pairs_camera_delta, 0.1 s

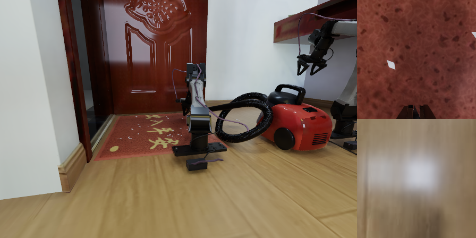R 736 -265 998, -11 75 65, 97 -7 24, 90. L 44 -34 1161, -29 88 37, 57 -15 81, 4. Camera 306, 0 -97 -24

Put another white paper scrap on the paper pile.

R: position x=+0 y=+0 z=+0 | L: position x=+26 y=-54 z=+3 rotation rx=+4.7 ry=+11.6 rz=+5.0 grip=-3
